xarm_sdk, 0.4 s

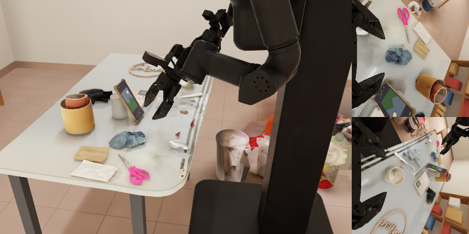R 180 -418 104, 47 59 -66, 79 -62 0, 95. L 301 92 80, 50 27 -82, 48 -88 0, 95. Camera 52 1114 678, 12 -86 -49, -99 -14 0
right.set_servo_cartesian([180.0, -417.7, 104.2, 180.0, -49.1, 51.8])
right.set_gripper_position(850)
left.set_servo_cartesian([301.1, 91.6, 79.9, 179.7, -34.6, 28.7])
left.set_gripper_position(850)

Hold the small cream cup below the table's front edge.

right.set_servo_cartesian([183.5, -413.1, 94.5, 180.1, -49.1, 51.6])
left.set_servo_cartesian([308.9, 94.6, 71.3, 179.6, -34.6, 28.6])
